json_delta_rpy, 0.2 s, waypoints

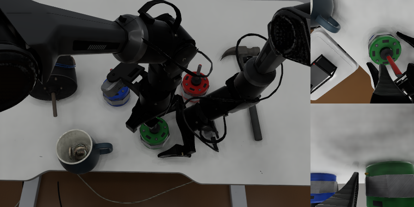R 256 -22 24, -15 74 -66, -98 -18 2, 98. L 258 -6 125, -1 0 -100, 77 -63 -1, 34. Camera 4 -7 685, 45 0 -89, 1 -100 1

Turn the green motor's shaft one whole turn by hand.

{"right": {"position": {"x": 3.5, "y": 2.0, "z": -1.0}, "rotation": {"roll": -0.3, "pitch": -1.0, "yaw": 0.7}, "grip": 1.00}, "left": {"position": {"x": -1.4, "y": 0.1, "z": -1.6}, "rotation": {"roll": -0.2, "pitch": -0.1, "yaw": 0.0}}}
